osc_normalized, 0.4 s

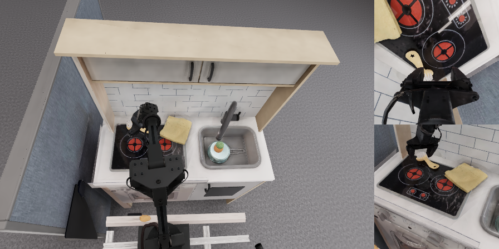R 355 108 75, 4 33 -94, -79 58 17, 55. Camera 1 0 764, 48 -9 -87, -2 -100 9

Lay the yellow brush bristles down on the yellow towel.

[0.162, 0.114, 0.011, -0.138, -0.067, -0.021, -1.00]
